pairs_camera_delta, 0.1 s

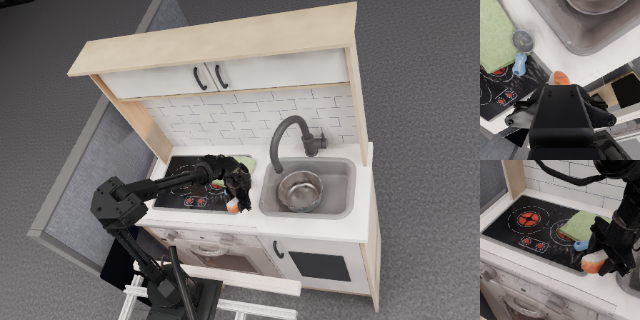R -5 106 1010, 8 59 80, 61 61 -51, 31. Camera 896, -32 -56 -76

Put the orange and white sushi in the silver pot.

position x=+27 y=+5 z=-16 rotation rx=+1.7 ry=+0.9 rz=+2.8 grip=-31
